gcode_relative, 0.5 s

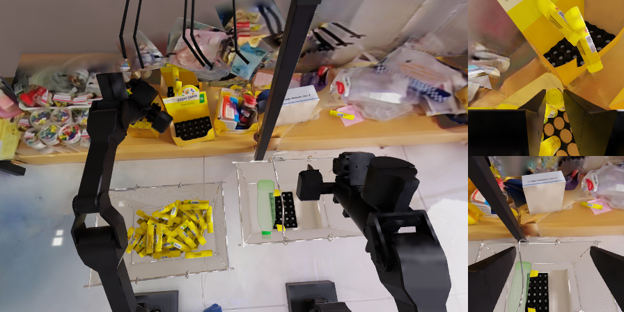R 349 -241 323, 74 1 -68, -2 -100 -3, 86. L 636 227 203, 70 -18 -69, -55 -76 -34, 18. Camera 202 -12 814, 36 -2 -93, -6 -100 0

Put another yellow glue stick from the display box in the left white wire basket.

T2 G91 G1 X-4.1 Y2.0 Z11.7 A-4.2 B-0.1 C0.0 S14.0
